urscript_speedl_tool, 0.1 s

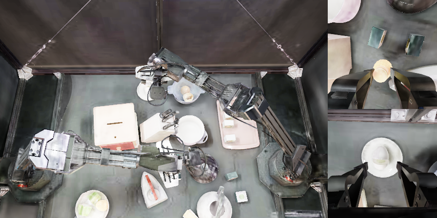R -43 968 516, -19 98 6, 98 19 6, 49. L -1 971 187, -7 98 20, 22 21 -95, 27. Camera 1036, 1 92 38, 100 -1 0

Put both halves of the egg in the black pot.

speedl(in_tool([-0.011, 0.013, 0.065, 0.00, 0.00, 0.00]), a=5) # right
rq_move(54) # right
speedl(in_tool([0.000, 0.000, 0.000, 0.00, 0.00, 0.00]), a=5) # left
rq_move(255) # left
